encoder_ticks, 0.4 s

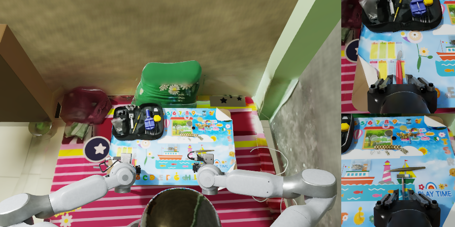R joints 6 43 -72 117 120 -3 68, 427 -136 16, 47 0 -88, 0 -100 0, 22. L joints 19 -34 44 -119 -115 21 -69, 406 179 13, 39 0 -92, 0 -100 0, 32. Camera 7 25 1304, 47 -1 -88, 0 -100 2
2116,2535,1229,3383,3408,2015,2826,22,2269,1660,2543,696,743,2281,1258,32

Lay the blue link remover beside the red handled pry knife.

2153,2519,1251,3412,3447,1977,2843,22,2235,1660,2521,675,685,2295,1211,32
